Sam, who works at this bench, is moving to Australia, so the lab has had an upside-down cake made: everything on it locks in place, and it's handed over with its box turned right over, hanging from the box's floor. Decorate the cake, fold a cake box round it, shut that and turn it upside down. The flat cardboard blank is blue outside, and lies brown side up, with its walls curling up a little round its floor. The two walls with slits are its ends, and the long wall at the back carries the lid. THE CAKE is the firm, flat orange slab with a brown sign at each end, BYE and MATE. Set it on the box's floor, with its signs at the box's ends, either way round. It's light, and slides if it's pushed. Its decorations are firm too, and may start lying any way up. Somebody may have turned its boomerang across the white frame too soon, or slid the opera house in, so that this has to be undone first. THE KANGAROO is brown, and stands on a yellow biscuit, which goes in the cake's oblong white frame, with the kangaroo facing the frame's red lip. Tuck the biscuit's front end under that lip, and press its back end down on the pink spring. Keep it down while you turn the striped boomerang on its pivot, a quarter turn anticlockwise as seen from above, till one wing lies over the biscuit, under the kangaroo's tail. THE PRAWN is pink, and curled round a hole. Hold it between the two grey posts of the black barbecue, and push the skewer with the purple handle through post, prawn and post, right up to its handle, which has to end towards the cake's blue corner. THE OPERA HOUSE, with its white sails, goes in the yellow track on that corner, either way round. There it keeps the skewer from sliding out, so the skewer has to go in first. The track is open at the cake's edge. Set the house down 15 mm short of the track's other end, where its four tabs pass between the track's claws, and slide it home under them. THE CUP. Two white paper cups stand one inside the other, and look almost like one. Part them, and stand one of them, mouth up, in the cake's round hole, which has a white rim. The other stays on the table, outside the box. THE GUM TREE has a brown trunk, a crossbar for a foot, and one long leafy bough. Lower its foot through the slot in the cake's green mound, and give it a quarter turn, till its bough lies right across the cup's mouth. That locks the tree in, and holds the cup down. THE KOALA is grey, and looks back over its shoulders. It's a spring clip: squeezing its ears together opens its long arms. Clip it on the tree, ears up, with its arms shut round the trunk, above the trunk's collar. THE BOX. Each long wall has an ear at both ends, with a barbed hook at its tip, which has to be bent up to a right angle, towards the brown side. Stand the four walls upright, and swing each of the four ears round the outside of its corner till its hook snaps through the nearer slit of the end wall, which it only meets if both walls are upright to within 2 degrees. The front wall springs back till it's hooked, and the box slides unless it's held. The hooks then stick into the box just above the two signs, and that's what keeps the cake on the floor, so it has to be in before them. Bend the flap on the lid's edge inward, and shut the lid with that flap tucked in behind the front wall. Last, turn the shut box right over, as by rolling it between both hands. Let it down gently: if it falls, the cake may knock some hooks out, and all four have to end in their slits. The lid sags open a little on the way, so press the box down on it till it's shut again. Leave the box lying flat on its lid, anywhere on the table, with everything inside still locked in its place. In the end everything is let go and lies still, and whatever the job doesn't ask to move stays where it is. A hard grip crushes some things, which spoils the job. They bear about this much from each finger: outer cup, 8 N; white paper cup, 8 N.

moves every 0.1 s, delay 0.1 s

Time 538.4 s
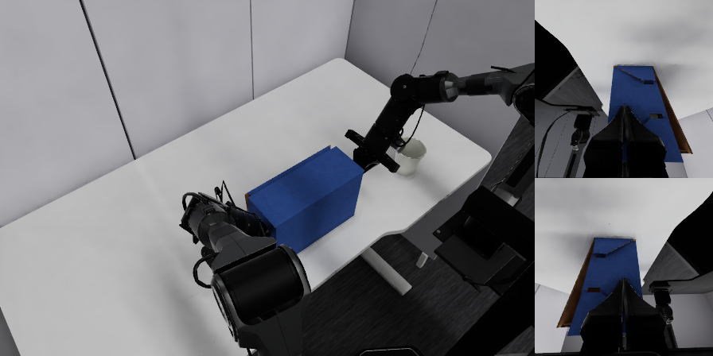C550 R550689413455582464562499421000 L501690375547581535439501579000

R502496499497499502500 L501495496501501497500
R503498502499500502500 L498496496
R502498502 L497497496
R502500503 L496498496500499499500
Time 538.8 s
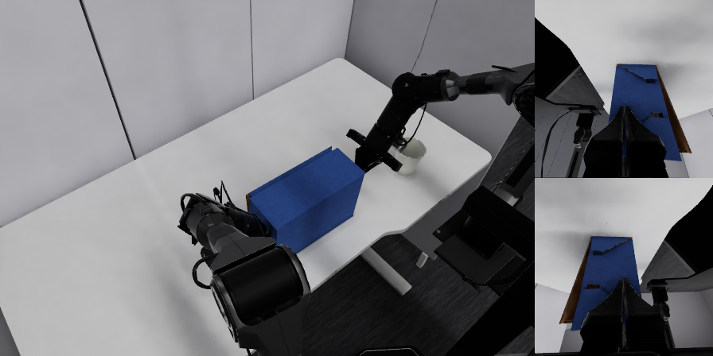C550 R551688413455581462563498422000 L501689375548581534440501580000

R504501503500501500500 L495499496
R505502504 L494499495
R506502504500501499500 L493500494500499500500
R507503504 L494501494
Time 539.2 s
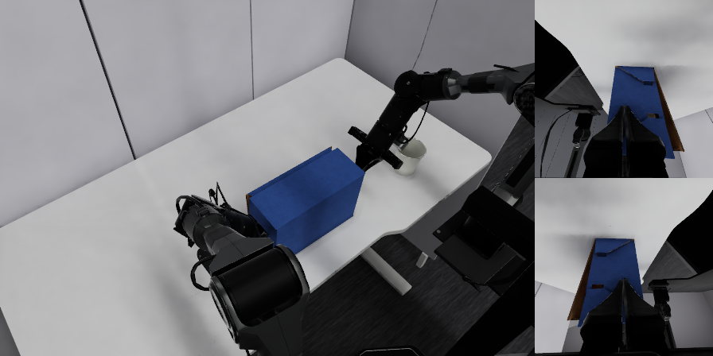C550 R552688415454581463562499421000 L499689374548581535439501579000

R506503502 L496501494
R504502500 L498500494
R502502498 L500500495
R502502498 L501500495
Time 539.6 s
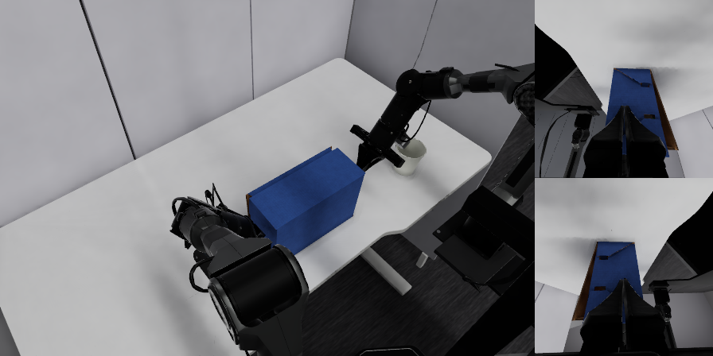C550 R553688417454581464561499421000 L498689374547581536439500579000

R502502498 L501500495
R501502498 L501500495
R501502498 L501500495
R501501498 L501500497
hold
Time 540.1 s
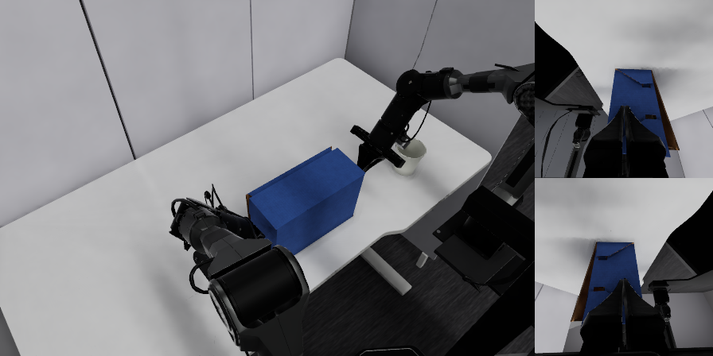C550 R553688416454581464561499421000 L498689373547581536439501579000

hold
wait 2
R496496505506500505500 L496496506507501504500
R491492510511500511500 L493491512513501508500
R487488515515500516500 L489488518519501510500
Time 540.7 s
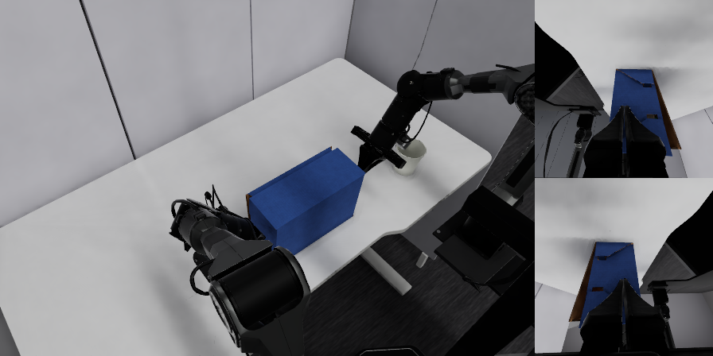C550 R553688416453581465562502422000 L498689373547580537441498580000

R484486518516501518500 L487485522521499510500
R484485519516502518500 L486485523522499510500
R484485519516502518500 L485484523522499511500
R484484520516502519500 L485484523522499511500
